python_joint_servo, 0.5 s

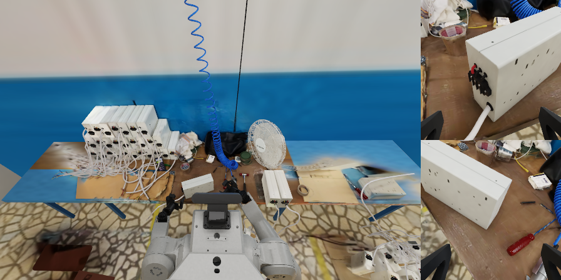R joints 4 -26 21 121 2 -42 27, 501 -60 253, 63 56 -53, 74 -65 18, 89. L joints -28 18 10 -113 14 16 23, 465 296 163, 87 -33 -35, -35 -94 3, 89. Camera -122 2 1424, 69 3 -72, 1 -100 -3
right.servo_j([0.074, -0.454, 0.364, 2.105, 0.038, -0.728, 0.476])
right.gripper.move(0.089)
left.servo_j([-0.494, 0.307, 0.176, -1.967, 0.242, 0.283, 0.396])
left.gripper.move(0.089)

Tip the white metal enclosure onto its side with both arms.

right.servo_j([-0.276, -0.512, 0.632, 1.954, 0.131, -0.755, 0.739])
right.gripper.move(0.090)
left.servo_j([-0.426, 0.423, 0.189, -1.808, 0.303, 0.169, 0.597])
